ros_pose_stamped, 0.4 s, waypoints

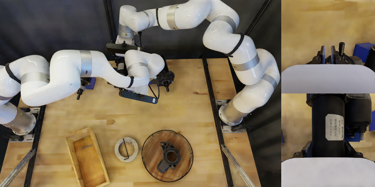R 297 16 97, -36 16 -92, 9 99 14, 63. L 124 -6 100, 3 44 -90, 7 89 44, 14. Camera -324 -67 998, 43 -1 -90, -4 -100 -1
right_pose: {position: {x: 0.2972, y: 0.0160, z: 0.0971}, orientation: {x: -0.029, y: -0.979, z: -0.076, w: 0.185}}
right_gripper: {position: 0.0633}
left_pose: {position: {x: 0.1236, y: -0.0064, z: 0.1002}, orientation: {x: 0.039, y: 0.973, z: 0.227, w: 0.009}}
left_gripper: {position: 0.0145}

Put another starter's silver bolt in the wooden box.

right_pose: {position: {x: 0.2973, y: 0.0160, z: 0.0970}, orientation: {x: -0.029, y: -0.979, z: -0.076, w: 0.186}}
right_gripper: {position: 0.0220}
left_pose: {position: {x: 0.1431, y: -0.0066, z: 0.1003}, orientation: {x: 0.041, y: 0.973, z: 0.227, w: 0.006}}
left_gripper: {position: 0.0154}
